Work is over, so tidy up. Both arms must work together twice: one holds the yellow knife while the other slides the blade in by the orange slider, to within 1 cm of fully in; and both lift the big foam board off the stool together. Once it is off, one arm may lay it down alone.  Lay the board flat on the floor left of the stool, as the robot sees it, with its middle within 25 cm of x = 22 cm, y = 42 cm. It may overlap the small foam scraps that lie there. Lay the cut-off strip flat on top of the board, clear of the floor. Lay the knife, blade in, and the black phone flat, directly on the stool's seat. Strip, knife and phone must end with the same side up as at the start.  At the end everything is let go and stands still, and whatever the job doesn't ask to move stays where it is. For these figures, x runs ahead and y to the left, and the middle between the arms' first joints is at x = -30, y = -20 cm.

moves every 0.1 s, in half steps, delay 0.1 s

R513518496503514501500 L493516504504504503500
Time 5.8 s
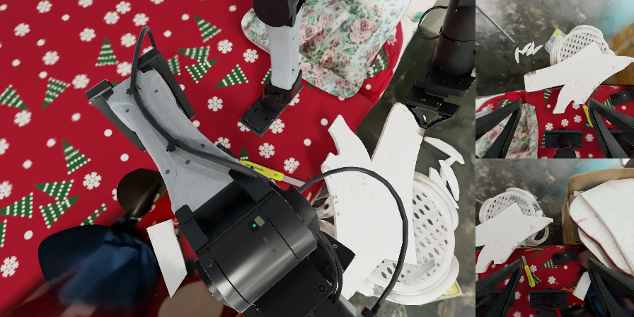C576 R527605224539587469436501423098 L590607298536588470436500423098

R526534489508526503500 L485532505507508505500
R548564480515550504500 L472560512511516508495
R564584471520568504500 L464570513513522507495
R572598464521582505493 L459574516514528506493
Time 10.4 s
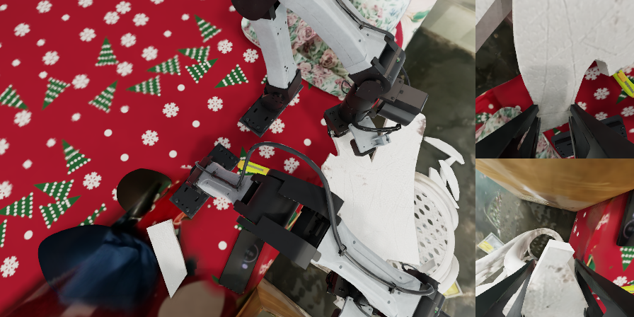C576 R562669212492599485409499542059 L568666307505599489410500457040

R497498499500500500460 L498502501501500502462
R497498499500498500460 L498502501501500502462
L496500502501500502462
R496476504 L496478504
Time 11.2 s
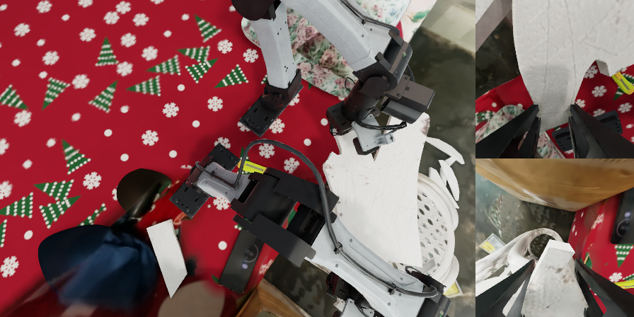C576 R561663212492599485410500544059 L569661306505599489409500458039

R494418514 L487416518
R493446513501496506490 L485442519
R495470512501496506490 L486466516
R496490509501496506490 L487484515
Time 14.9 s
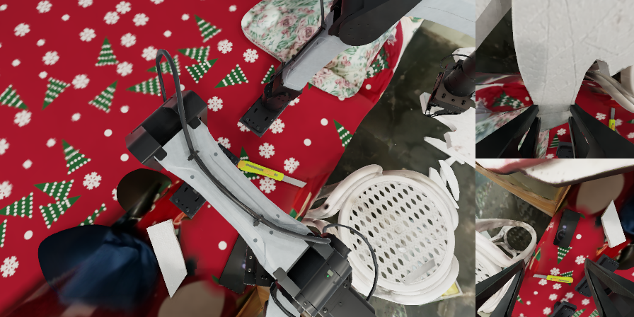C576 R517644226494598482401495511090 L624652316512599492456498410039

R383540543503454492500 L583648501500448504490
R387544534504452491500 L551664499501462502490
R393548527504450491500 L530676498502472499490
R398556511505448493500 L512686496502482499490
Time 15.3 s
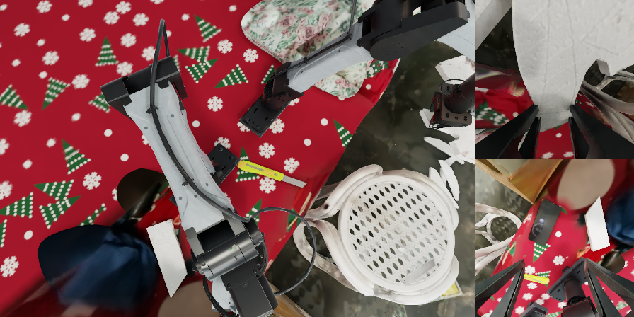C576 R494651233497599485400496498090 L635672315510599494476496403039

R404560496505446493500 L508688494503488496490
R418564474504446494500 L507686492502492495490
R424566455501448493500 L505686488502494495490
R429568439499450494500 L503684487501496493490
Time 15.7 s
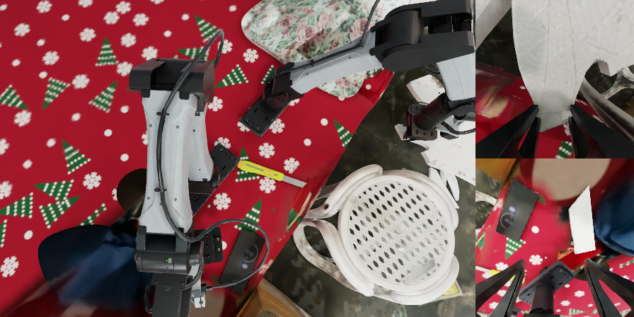C576 R474662234498600494401498486090 L634700315508599494481496402039

R429566430496456496500 L501684488501496493490
R435564423496462497500 L496684491502496495490
R438560417496466500500 L493684490502496495490
R459548413497474504500 L494658492502496495490
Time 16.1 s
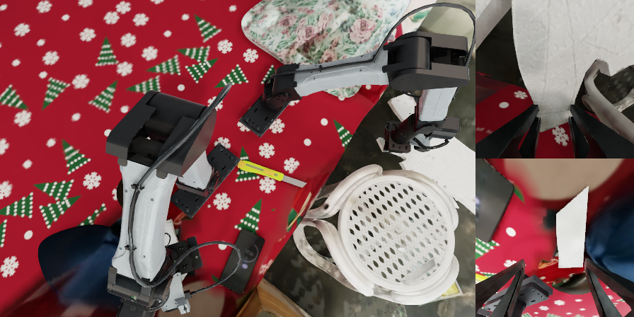C576 R463675227501600503405502470090 L633727313509599494482496402039

R474540417501482506500 L500626491501496493490
R488520441498490505500 L508574494501496493490
R497504463495494503500 L510538497501496493490
R503492483494496501500 L502520499
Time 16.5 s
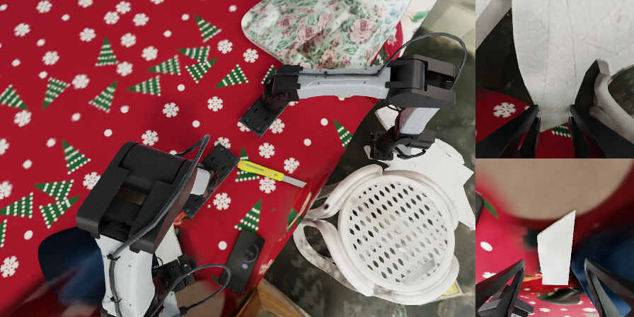C576 R458683217499600506407501463090 L633745312510599494482496402039

R505490488495498498500 L492520502
R505490488495498498500 L484522504504496503490
R505490488495498498500 L484522504504496504490
R506492490495498498500 L482522504504498504490
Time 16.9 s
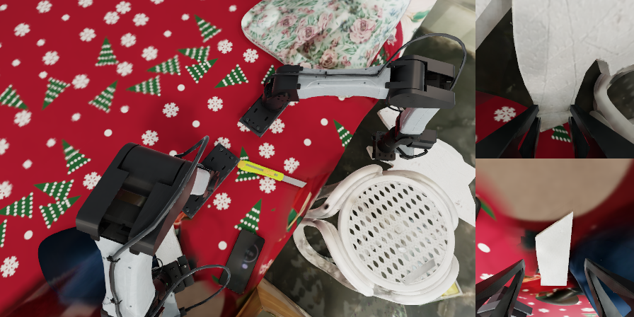C576 R457683217498600506407500463090 L635744312513599494482496402039

R505492493 L482518504
R506494495 L488512504
R504494496 L495504503
R503496496 L495502503
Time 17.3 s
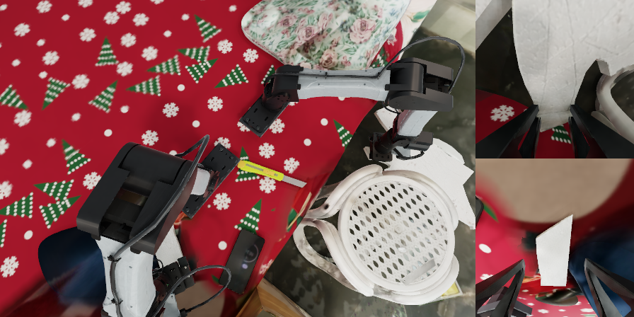C576 R458682216498600505407500462090 L633747312512599495483497402039

L496502500
L496502500
L496502500
L496502500
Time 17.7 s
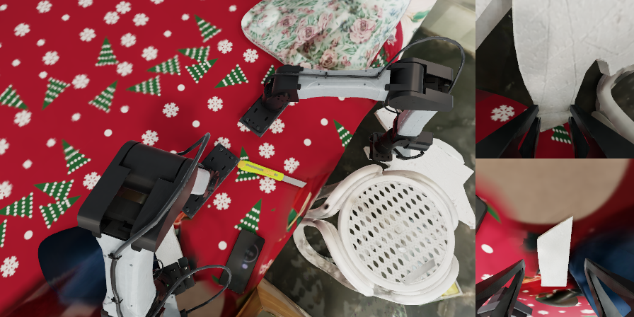C576 R458682216499600504408500462090 L633747312512599496483498401039

L496502500
L496502500
L496502500
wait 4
L498524501
L496546502
L496582502
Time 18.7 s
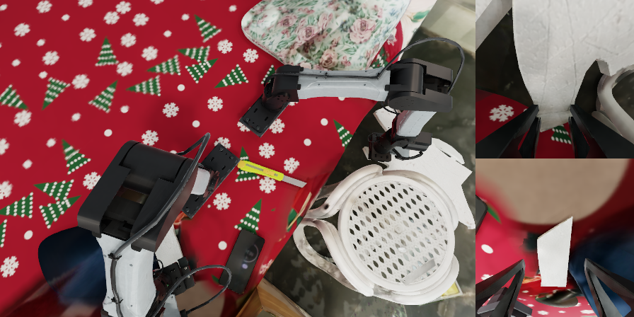C576 R458682216499600504408500462090 L632749312511599496483498401039

L504598500500502500490
L515596499
L521584498
L525558496499502494490
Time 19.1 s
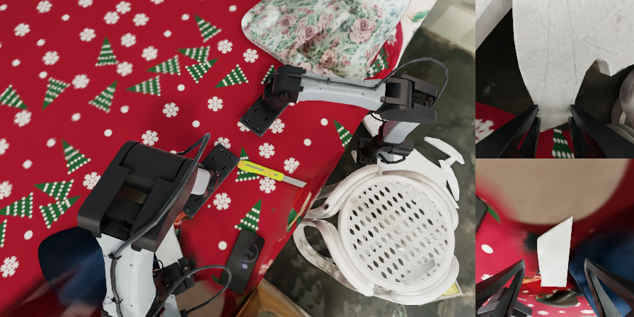C576 R458682216499600504408500462090 L628766313507600497483498401039

L527540496499502494490
L527528496499502494490
L523528497499502494490
L517518498
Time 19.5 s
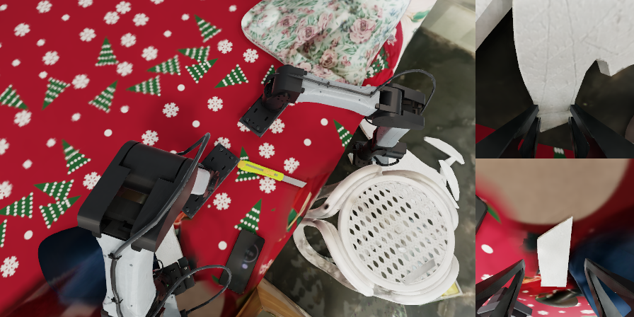C576 R458682216499600504408500462090 L629775313508600496483498401039

L513508500
L515498499
L519492497
L517492498
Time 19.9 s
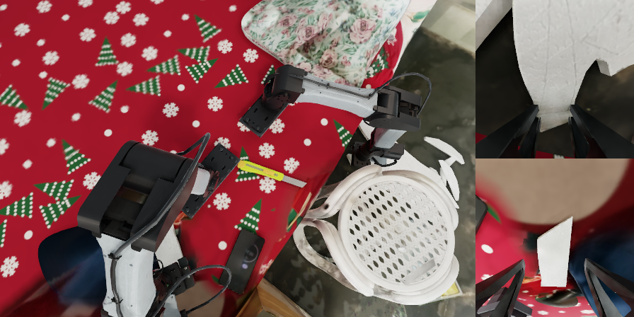C576 R458682216499600504408500462090 L629778313508600496483498401039

L515494499
L515494499
L513494498
L504498500
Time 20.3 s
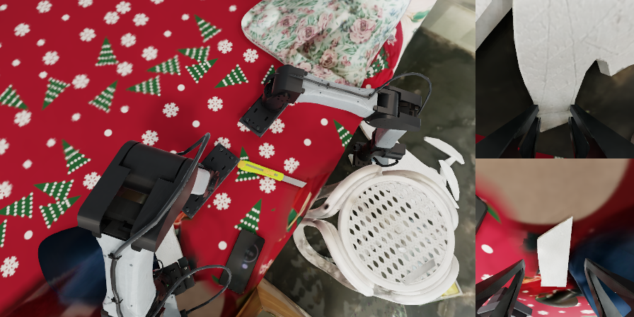C576 R458682216499600504408500462090 L631777312510599496482498402039

hold
hold
L501498502500500500540
L501498502500500500540
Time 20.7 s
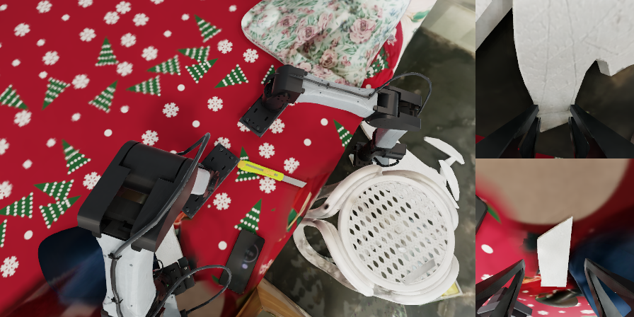C576 R458682216499600504408500462090 L631777312510599496482498402042

L501498502500500500536
L500498500500500500505
hold
hold
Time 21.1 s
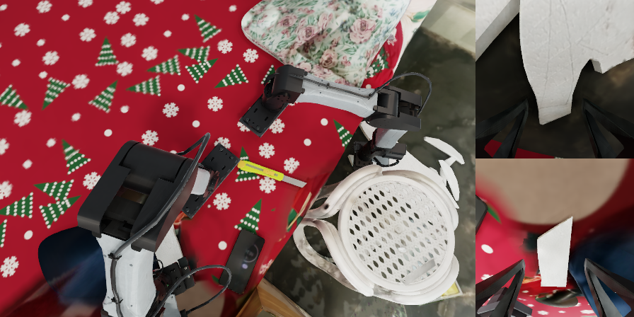C576 R458682216499600504408500462090 L631777312510599496482498402080

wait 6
R499520503 L514484497499500498500
R499540507500502500500 L532468493499500494500
R500558509 L553446489498500487500
R502570513 L575424485496500482500
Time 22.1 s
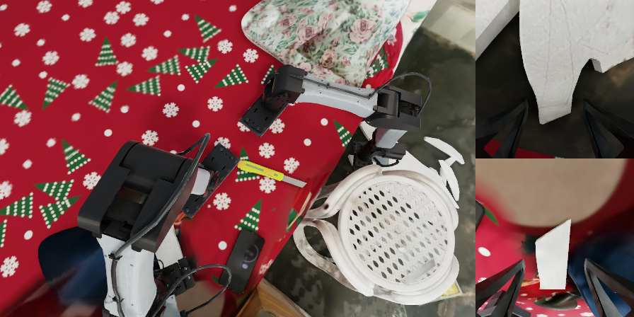C576 R458684215498600502408499462090 L631777312510599496482498402080

R501562506 L574378488495504480500
R501550502 L563346491496510482500
R500540500 L539322494496516484500
R500538504 L532314497496518484500
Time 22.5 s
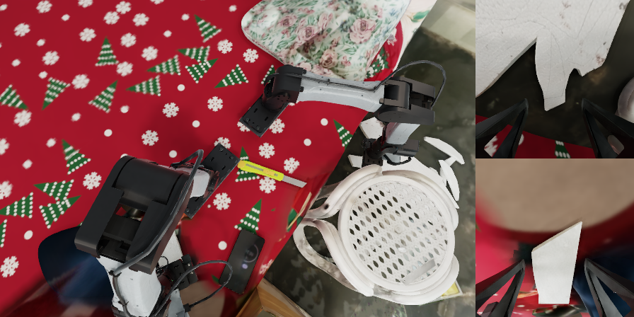C576 R458691216498600503408500462090 L636761311514599495479498402080

R502530508 L519314502498520487505
R504522512 L509318504497520490505
R504516512 L501322506496522493505
R504516513 L492324506496522496500
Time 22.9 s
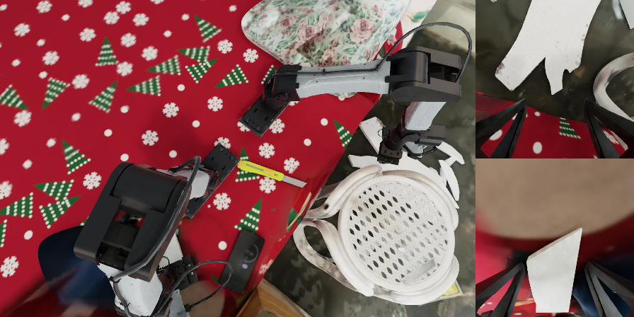C576 R458694215498600501408498462090 L638732312520598494470500405085

R504514516506502499500 L487326506496522497500
R504514516506502499500 L483326506497522499500
R504512516506502499500 L479326506498524501500
R504510513505502497500 L472328507497524504500
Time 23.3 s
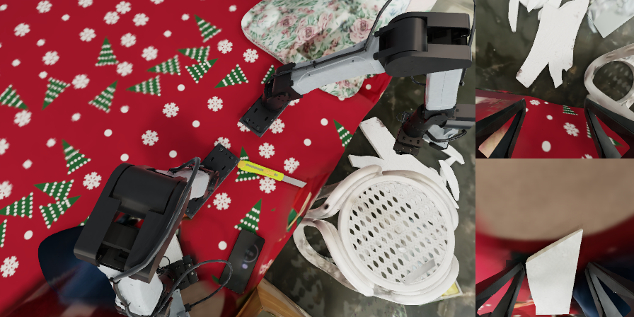C576 R458694215498600501408498462090 L639705313524597491461501408087

R504510513505502497500 L471354505498520505505
R504510513506502499500 L477374503497518504505
R504508513505500497495 L484420499497512504500
R504508513505500497495 L487454497496508504500
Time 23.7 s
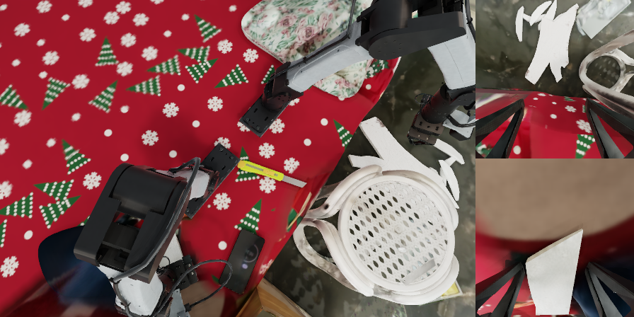C576 R458694215498600501408499462089 L636683315523597490453502412092

R502508513506500499492 L495476498495504503500
R501508511504502500492 L503480496
R501508511504502500492 L509478496494502496500
R501508511504500500492 L513476496495502494500
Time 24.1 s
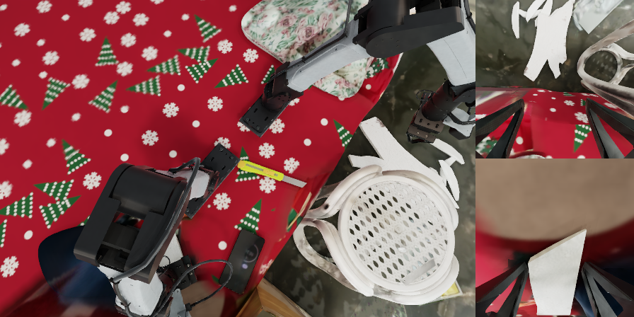C576 R458695215499600501408500462079 L633682315519598490451500413092

R499508512504500500492 L513478496495500494500
R499508512504500500492 L512480496497500495500
R498506510505502502492 L507484496
R498506510505500502492 L504490498
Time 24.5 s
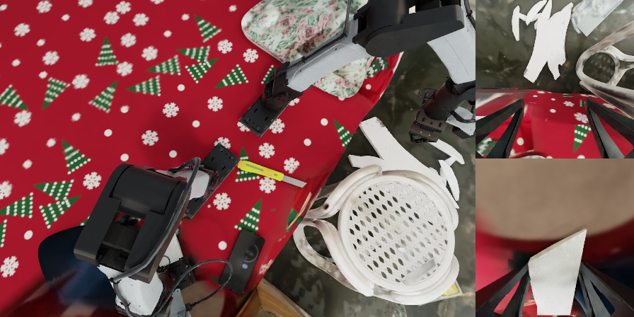C576 R458695215499600501408500462068 L635680314520597488450499413092

R498506510504500500492 L502496499
R500506509504500500492
R500506509504500500492
R500506509504502500492
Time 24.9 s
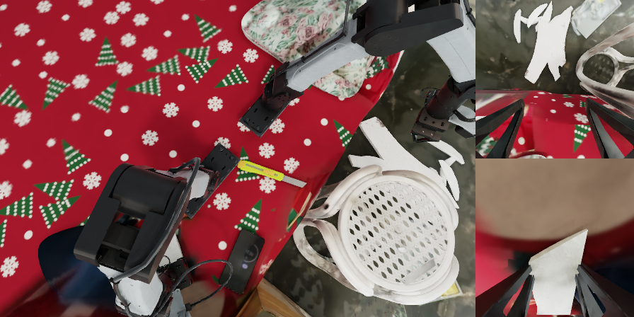C576 R458694215499600502408500462057 L635679314521597487450500413092

R500506509504502500492
R500506509504500500492
R500506509504500500495
R500506509504500500506
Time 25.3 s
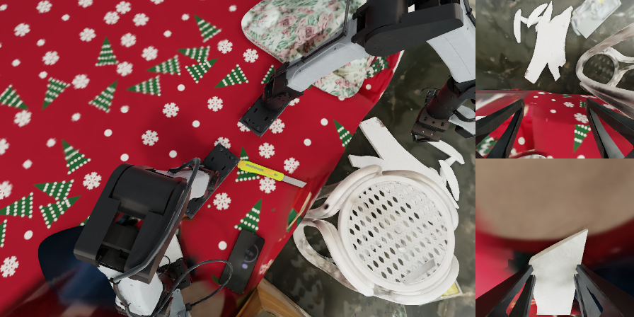C576 R458695215499600502408500462055 L635679314521597487450500413092

R500488509
R500470509
R499450512
R500432513
R496416502
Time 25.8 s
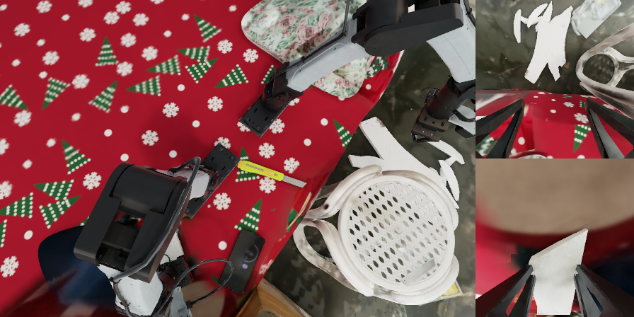C576 R459693218500600506408502462055 L635679314521597487450500413092

R494412492493502504500
R493432490493502504500
R494454492
R494468492
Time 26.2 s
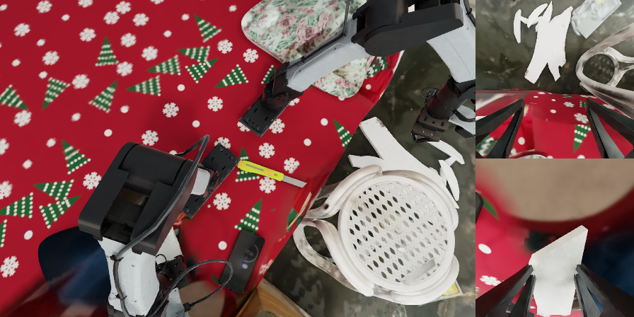C576 R459685219500600506408502462055 L635679314521597487450500413092

R491472487495500503500
R491472482493500504500
R490472480491500504500
R491476482491502504500
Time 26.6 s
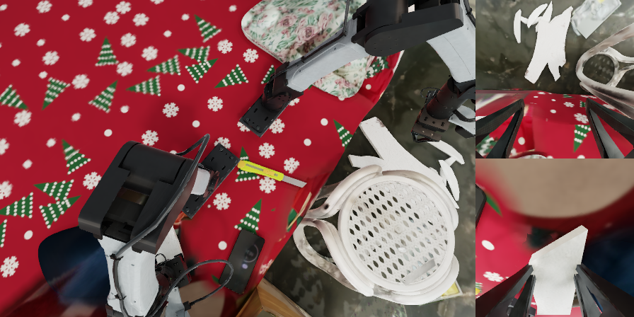C576 R459684219500600507408503462055 L635679314521597487450500413092

R493484490493500504500
R496492496
hold
hold
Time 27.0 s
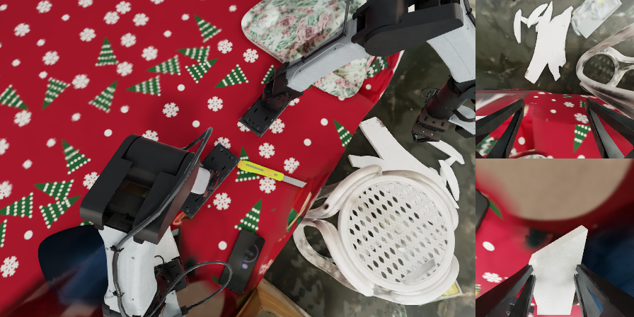C576 R458681218499600504407500462055 L635679314522597488450500413092

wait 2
R504480509496488497500 L480488496497508499500
R509462522493474495500 L461474493496516497500
R517438538488458490500 L426448486493532495500
R527428554487444487500 L403424479488544490500
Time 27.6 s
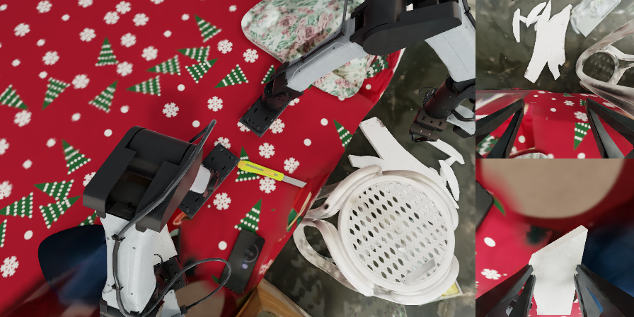C576 R458677218498600500410498457055 L632678315521597487448500415092

R552436564492440484500 L391410474486550489500
R571446565498438483500 L387412471484554490500
R603472549504450485500 L382422469486556494500
R627490535509464487500 L375430469487558496500
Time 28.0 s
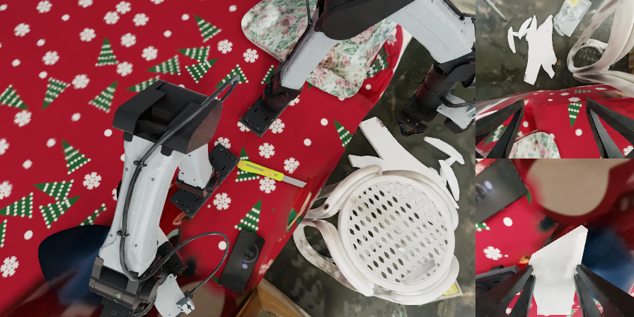C576 R462663224500599489422493437055 L618663312525594477431501427092

R641504523510478488500 L371438466486558498500
R636510517511494490500 L368444463486558498500
R630510514510504493500 L368458459485556501500
R626508511508510494500 L365468458486552503500
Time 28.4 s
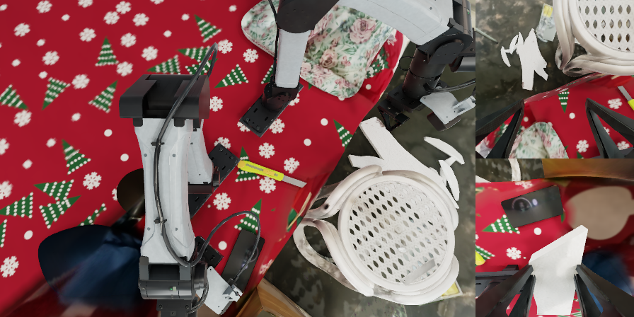C576 R483661226505599491437496423055 L602650309523591467415502447092

R623506510507518496500 L368480454487550504500
R622500506506524499500 L370486455487546504500
R619494514504540500500 L375496455486542507500
R615492525505552502500 L380500457486538507500
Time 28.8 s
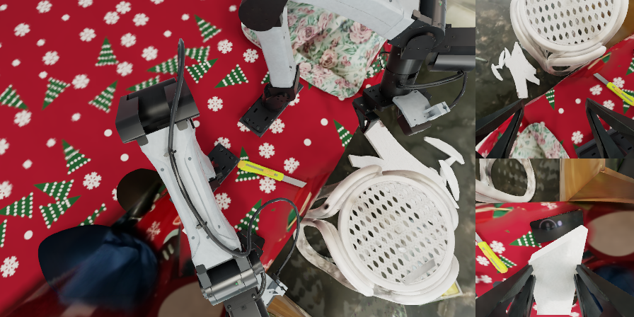C576 R504661228506600495437500422055 L584645303516589458405502468092

R604492547508572503500 L385504457486534507500
R591492562512586505500 L387506458487532506500
R581492573513596507500 L387506458487530506500
R579490577513600507500 L391506461488528508500
